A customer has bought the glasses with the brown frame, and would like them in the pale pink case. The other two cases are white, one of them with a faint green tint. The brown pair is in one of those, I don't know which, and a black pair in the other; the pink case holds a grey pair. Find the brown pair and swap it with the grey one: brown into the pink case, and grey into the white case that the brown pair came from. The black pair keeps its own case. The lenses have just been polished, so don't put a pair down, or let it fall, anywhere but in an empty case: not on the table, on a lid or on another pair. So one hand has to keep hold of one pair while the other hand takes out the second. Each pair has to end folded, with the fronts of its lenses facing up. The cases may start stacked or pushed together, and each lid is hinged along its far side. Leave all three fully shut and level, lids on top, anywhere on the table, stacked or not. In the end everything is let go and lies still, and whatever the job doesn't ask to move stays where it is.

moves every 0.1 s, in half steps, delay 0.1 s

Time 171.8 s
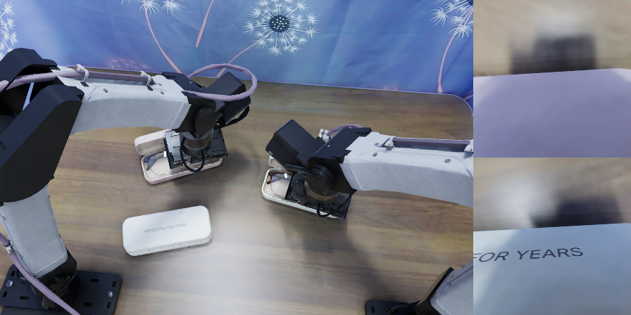C559 R538676331514595528593497464053 L477676354490596528596502528055

R494500497498500502495 L495504489496502498492
R496500496 L495504489496502498493
R494500497 L495504489496502498494
R494500497 L495504489496502498494
R496500496498500502506 L497504488496502498504
R496500496 L495504489
R496500496 L495504489
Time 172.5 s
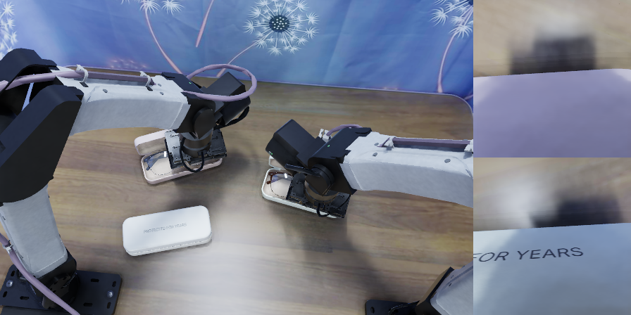C559 R538676331514595528593497464050 L477676354490595528596502528052

R496500496 L497504488
R496500496 L497504490
R494498499 L495504490
R496500498 L497504494
R494498499 L497504494
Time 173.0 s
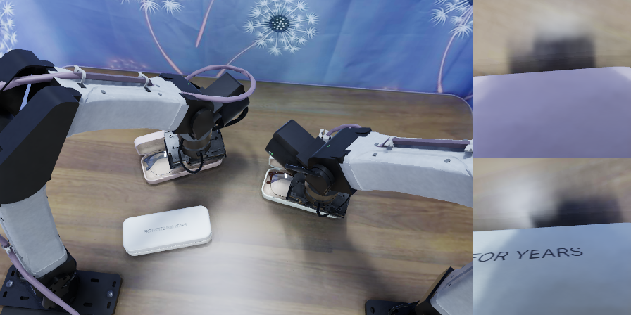C559 R538676331514595528593497464050 L477676354491596528596502527052

R496498498 L497504494
R496498500 L497504494
R496498500 L497504494
R496498500 L497504494
L497504494
L497504494
L497504494
L497504494
L497504494498498500514
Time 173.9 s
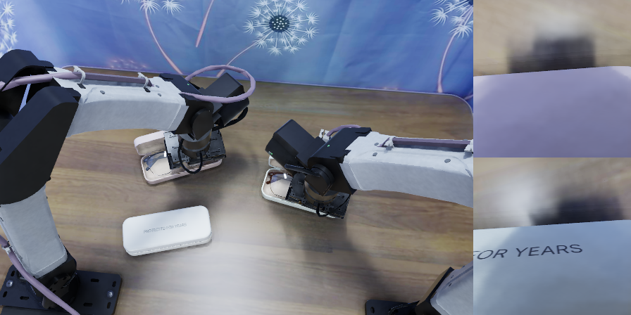C559 R538676330513595527593497463050 L477676354491596528596501526052

L497504494
L500502496
L502502500500498500492
L500502502500498502492
L500502502500498502495
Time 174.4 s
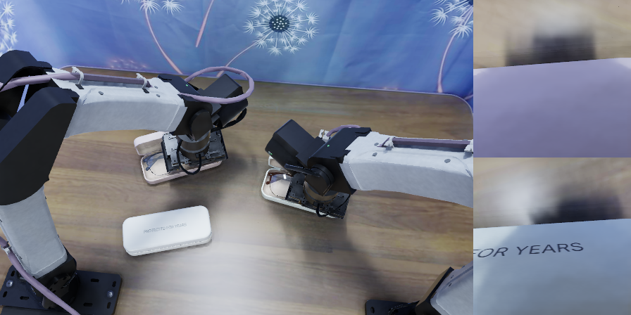C559 R538676330513595527593497464050 L477676352492596526596501526057

L499500506
L501500506
L501498506
L499504506
L497508506500500504500
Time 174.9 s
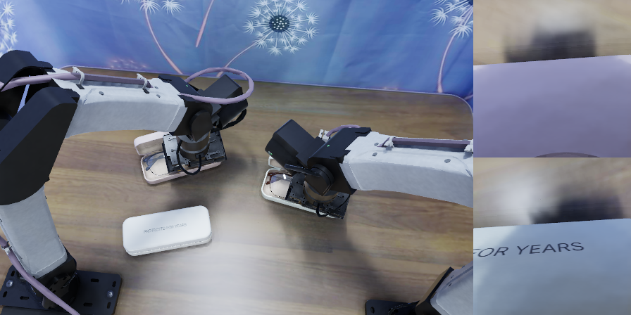C559 R538676330513596527593497464050 L477676352492596526596501527057

L496508504
L498506504
L498506504500500504489
L499504506500500504489
L496504504500500504494
L496504504500500502495
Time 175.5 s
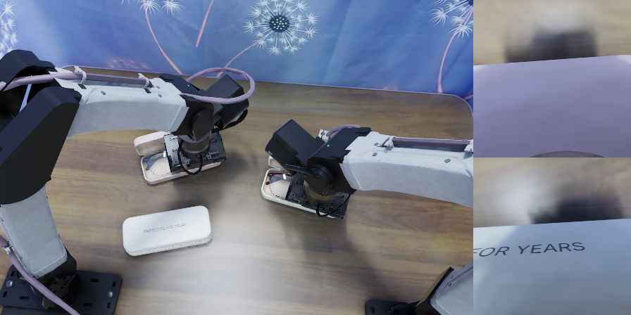C559 R538676330513596527593497464050 L477676352492596526596501527051

L496504504
L496504504
L496504504500500502506
L496504504
L496504504
L496504504
L496504504
L496504504
L496504504
L496504504
L496504504
R504496496 L496504504
R507492489502502502500 L496504504
R503484494505502506500 L496504504
R502478498509504507500 L496504504
R504472504511504507500 L502498500502504502500
R506472503511504507500 L505494493502506502500
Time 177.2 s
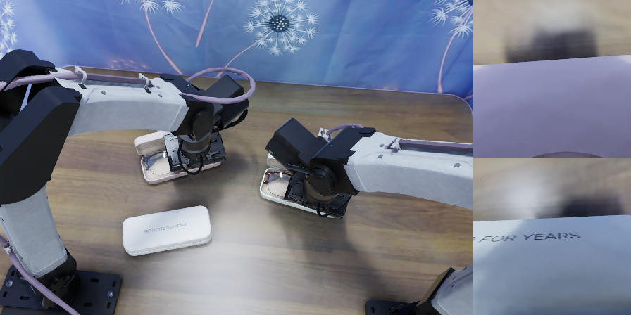C559 R536674330510595528594501465050 L477676352491596526596501527050

R507470505511506509500 L506486497506506499500
R507468505513506509500 L506480503508504495500
R498464498511504509500 L509470505507504493500
R491460491511504509500 L509462505509504491500
R497462472509506505500 L513450509513504487500
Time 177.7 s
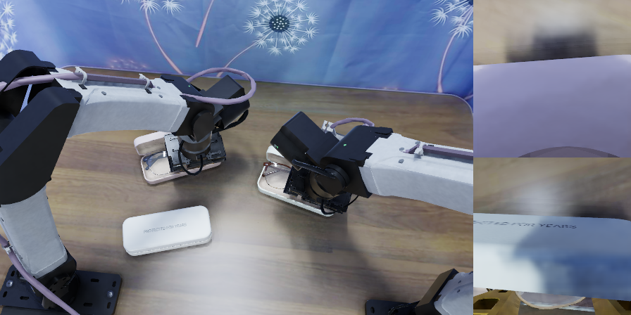C559 R534668330504594533594508466050 L477676352491596526596502527050

R508462461506508503500 L513442511514502484500
R525458457506510503500 L527430505516504482500
R539456455508512503500 L538424498516504482500
R591464470508508497500 L545422485516504482500
R641478483503504488500 L550416482516502482500
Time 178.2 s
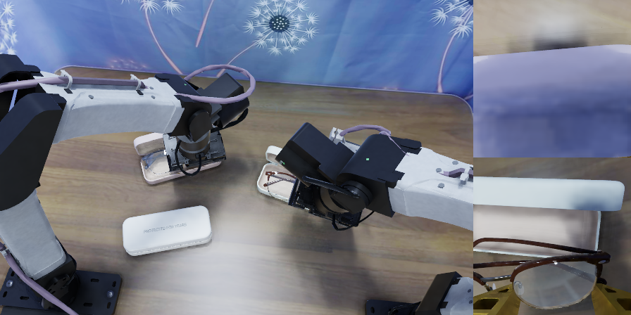C559 R537658319500594534594512468050 L478672349493596527597500525050

R668486490496498482500 L557408484516500480500
R663490486492486481500 L563404487518498480500
R655490479488476481500 L589410470516510482500
R650488475486470481500 L609418452512522485500
R643492468480464484500 L626428440508532485500
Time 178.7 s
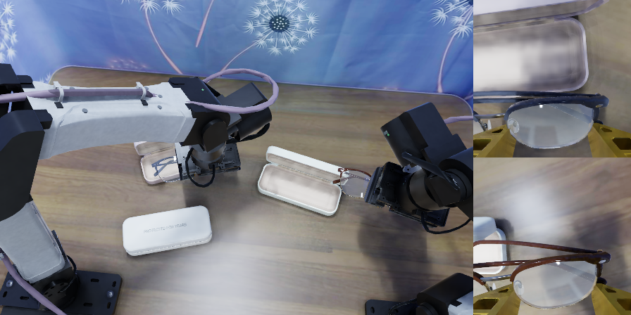C559 R571652317508595530593504463050 L489663339496596528598499517050

R639494463474458487500 L628444436503534490500
R576496474481458496500 L624456434499536492500
R519496488492460505500 L624462434499538492500
R489504493497470506500 L626466436497540490500
R494502497498486504500 L628470436495542490500
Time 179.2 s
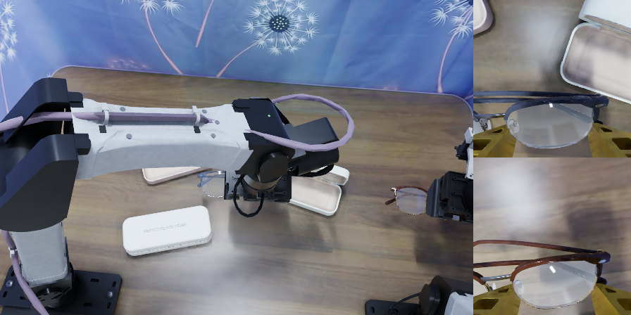C559 R587652312506598520598499480050 L511660324499596527600503493050

R500502498 L630474437493544491500
R502504496 L634474435493546489500
R504502496 L591476466493532491500
R506502495 L546476495493518493500
R504504496 L521470512495510492500
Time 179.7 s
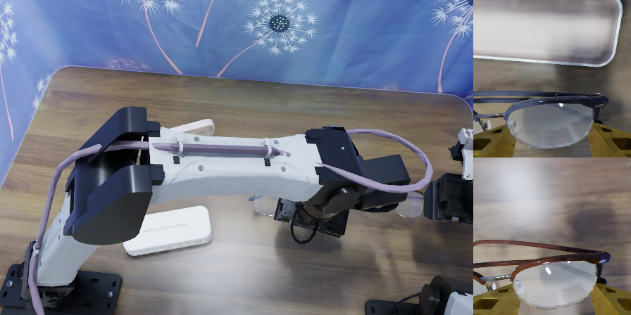C559 R586652312504598520599499483050 L528662315501598522596505472050

R504502498 L524468519499506488500
R502504498 L526468513498506486500
R500504498 L523470508499506488500
L523468504499506488500
L525468505501506488500
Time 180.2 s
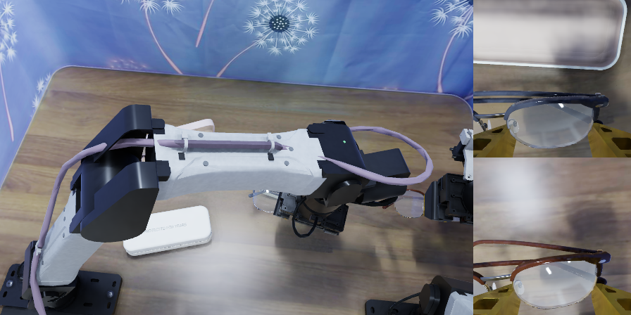C559 R586652312504598520598499482050 L528663316500598520595506471050

R500504498 L523468506500504486500
L523468506500504486500
L517470504501502490500
L516472502501502490500
L510478501501502492500
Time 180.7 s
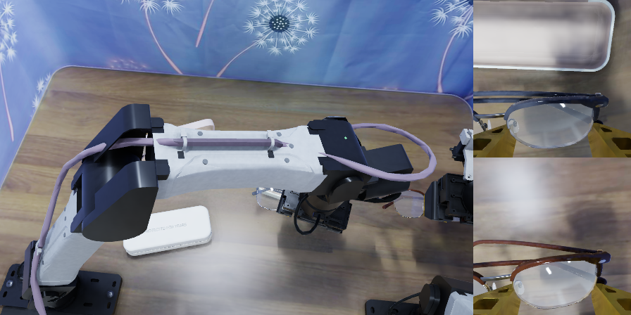C559 R586652312504598520598499482050 L530660317503598520595503469050

L502488500
L502488500
L500488500
L498490500
L498492500
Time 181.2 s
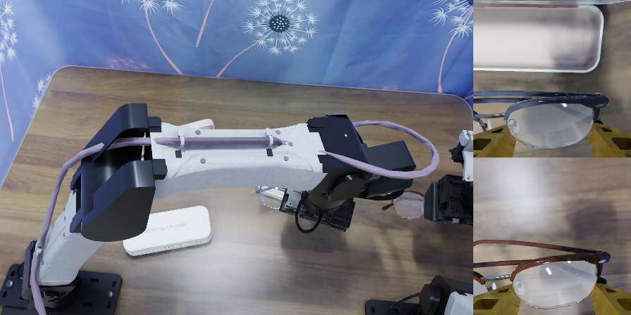C559 R586652311504598519598499482050 L531660317505598520595502468050

L498496500
L496504500
L496508500
L496508500
L496508498
L496508498
L496506498
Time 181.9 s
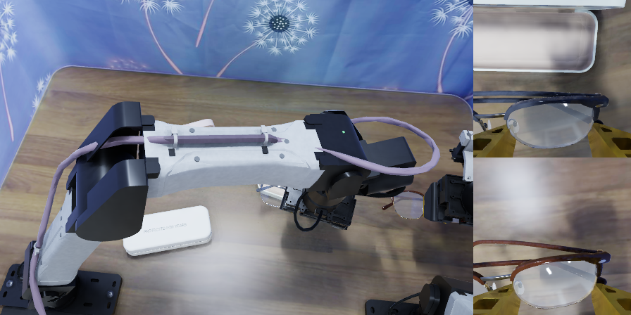C559 R586652312504598519598499482050 L531658317506598520595500468050

L498504500
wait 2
L487510507504512502500
L474518517510524503500
L501518544514522496500
L538506570519514488500
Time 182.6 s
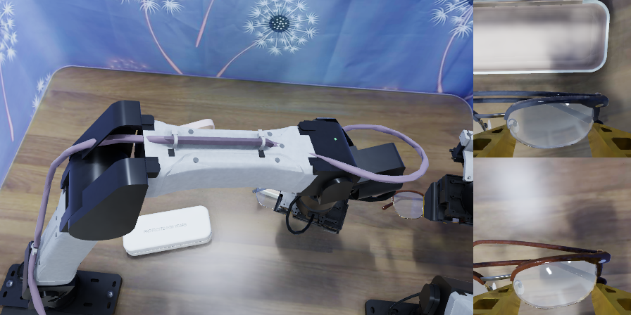C559 R586652312504598519598499482050 L529663318508597521592501462050

L544512572515506488500
L529530559510504499500
L519550540505504506500
L511560529503504508500
L518542520504504502500
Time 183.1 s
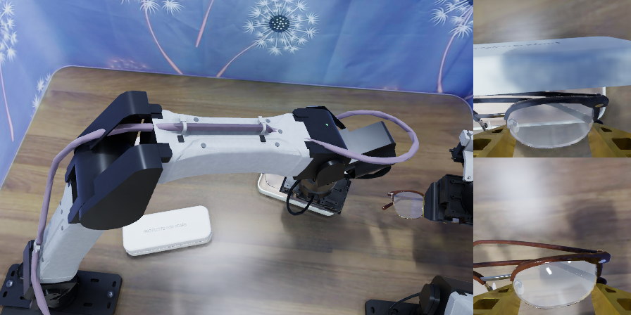C559 R586652312504598519598499482050 L534667329513596525592498460050

L521530512504504500500
L513524507
L506524503
L506524503
L506522503
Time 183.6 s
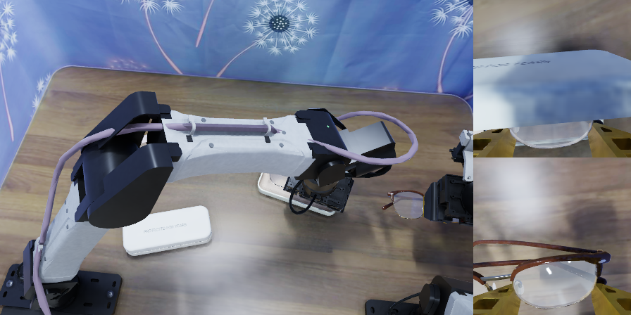C559 R586652312504598519598499482050 L536668330516595526591496459050

L506522503
L506522503
L506516503
L507502505
L509492505
L508492503
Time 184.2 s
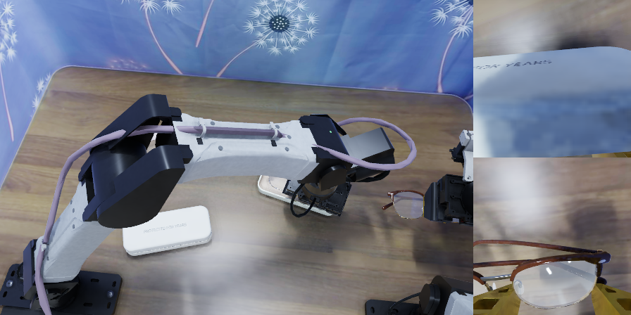C559 R586652312504598519598499482050 L536671330513596526591499458050

L504496502
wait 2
L498512496498500502500
L496524496499500506500
L494530497497500506500
L494530497497500506500
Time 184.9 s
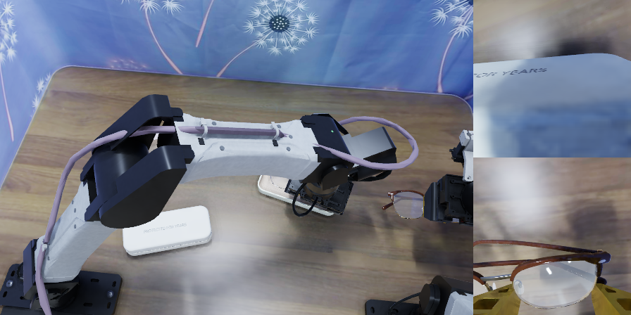C559 R586652312504598519598499482050 L536672331513596527591500458050

L494522497
L496518496498500504500
L494514497
L492512497
L494506497
